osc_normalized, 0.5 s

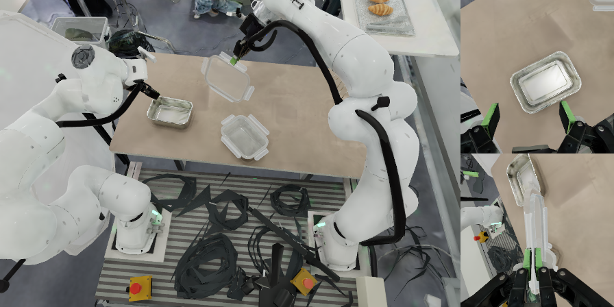R 519 62 275, -34 54 -77, 73 -36 -58, 3. L 411 380 208, 46 -17 -87, -53 -84 -11, 81. Camera -230 25 991, 45 3 -89, 8 -100 1

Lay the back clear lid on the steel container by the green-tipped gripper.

[-0.122, 0.374, -0.016, 0.049, 0.110, -0.113, 0.99, -0.037, 0.089, 0.066, 0.000, 0.000, 0.000, -1.00]
